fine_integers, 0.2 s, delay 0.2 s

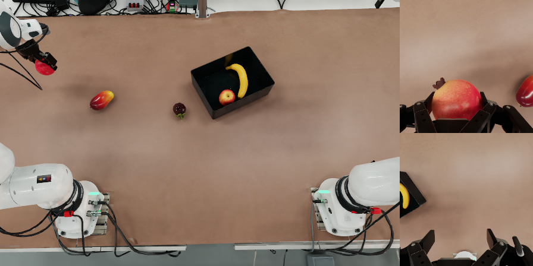R 528 -577 460, -11 0 -99, -5 -100 1, 89. L 548 702 156, -1 0 -100, -28 -96 0, 78. Camera -95 22 1034, 34 1 -94, -1 -100 -1
52770,-57650,46000,31285,-828,-1694,8923,54784,70240,15568,-31074,4448,152,7833

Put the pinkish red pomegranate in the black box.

52770,-57650,46002,31285,-829,-1694,8920,52569,55354,19067,-30703,6851,22,3784
